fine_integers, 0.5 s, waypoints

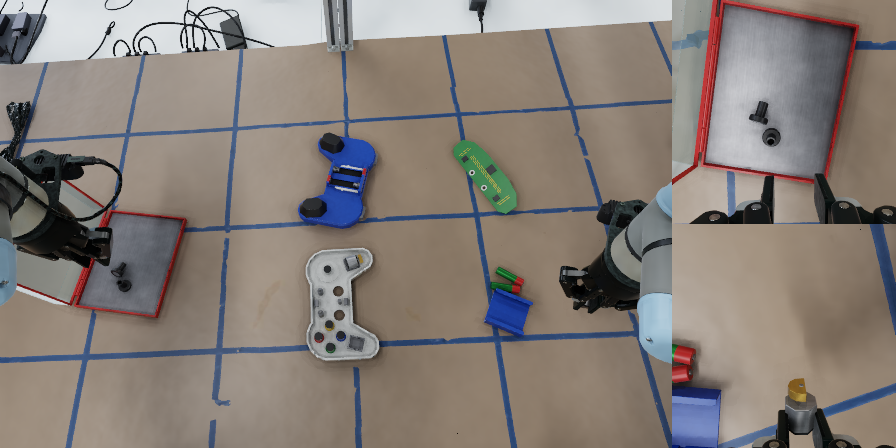R 352 -377 71, -8 -1 -100, -34 -94 3, 19. L 441 404 152, 0 0 -100, 1 -100 0, 30. Camera 171 -12 823, 42 4 -91, -3 -100 -6
35217,-37740,7105,30716,-5464,-1223,1926,44099,40439,15174,-31412,-108,22,2962

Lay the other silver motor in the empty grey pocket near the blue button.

38422,-26361,7150,27677,-16528,482,0,44078,40421,15155,-31412,-102,22,2958
